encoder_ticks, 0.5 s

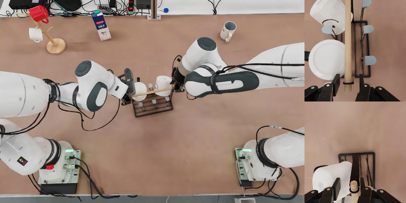R joints 19 5 32 -136 13 151 121, 329 -84 170, -1 23 -97, -99 -16 -2, 39. L joints -37 -7 -22 -155 -44 165 62, 272 136 166, 6 -38 -92, -98 -18 1, 39. Camera -88 22 1041, 36 1 -93, 0 -100 -1
2259,2107,2414,501,2196,3761,3425,39,1626,1967,1801,281,1552,3929,2757,39

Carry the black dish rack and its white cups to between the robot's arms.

2265,2106,2415,494,2198,3763,3424,39,1624,1968,1801,280,1536,3940,2772,39
